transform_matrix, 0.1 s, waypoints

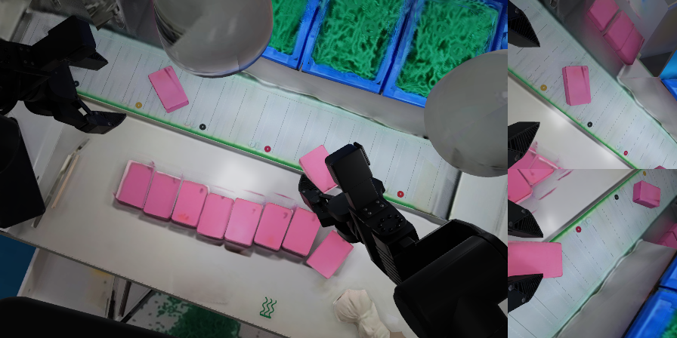R 403 -116 41, 42 48 -77, 76 -65 1, 45. L 409 231 77, 34 -41 -85, -77 -64 0, 89. Camera 173 -80 998, 20 7 -98, 33 -94 0
right matrix: 0.496 0.763 0.415 0.403 0.595 -0.647 0.477 -0.116 0.632 0.010 -0.775 0.041; gripper: 0.045
left matrix: 0.539 -0.769 0.343 0.409 -0.652 -0.639 -0.409 0.231 0.534 -0.004 -0.845 0.077; gripper: 0.089

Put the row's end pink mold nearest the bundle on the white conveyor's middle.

right matrix: 0.597 0.624 0.504 0.430 0.481 -0.781 0.398 -0.053 0.642 0.005 -0.767 0.047; gripper: 0.000
left matrix: 0.539 -0.769 0.344 0.410 -0.652 -0.639 -0.408 0.232 0.534 -0.004 -0.846 0.077; gripper: 0.090
